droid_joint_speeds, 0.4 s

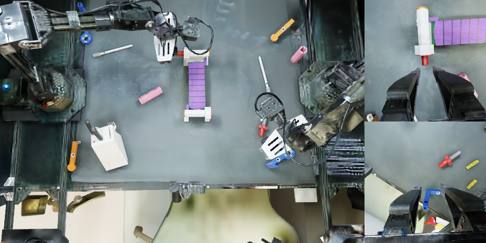R joints 44 -12 31 -14 65 106, -183 -225 136, 8 21 -97, 58 -81 -13, 35. L joints 18 7 17 -7 47 22, 124 57 97, 0 -31 -95, -100 1 0, 23. Camera -291 28 1039, 18 1 -98, -1 -100 -1

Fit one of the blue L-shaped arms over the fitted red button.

[0.26, 0.24, -0.34, 0.10, 0.30, 0.27, 0.44, 0.00, 0.00, 0.00, 0.00, 0.00, 0.00, 0.65]
